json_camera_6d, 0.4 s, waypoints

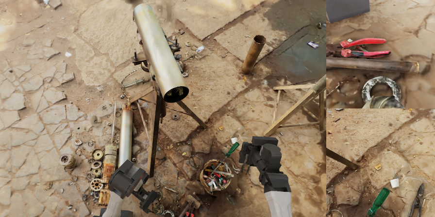R 391 211 989, 2 -35 94, 100 6 0, 73. L -43 541 1194, 70 69 19, -59 71 -39, 56. Camera 1387, 1 -46 -89
{"right": {"position": [0.391, 0.211, 0.989], "rotation": [0.059, -0.936, -0.346, 0.998, 0.063, 0.000], "gripper": 0.073}, "left": {"position": [-0.043, 0.541, 1.194], "rotation": [0.403, -0.157, -0.901, -0.589, 0.709, -0.387], "gripper": 0.056}}

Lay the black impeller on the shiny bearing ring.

{"right": {"position": [0.391, 0.211, 0.989], "rotation": [0.059, -0.937, -0.344, 0.998, 0.062, 0.000], "gripper": 0.073}, "left": {"position": [-0.041, 0.540, 1.189], "rotation": [0.386, -0.164, -0.908, -0.586, 0.716, -0.378], "gripper": 0.045}}
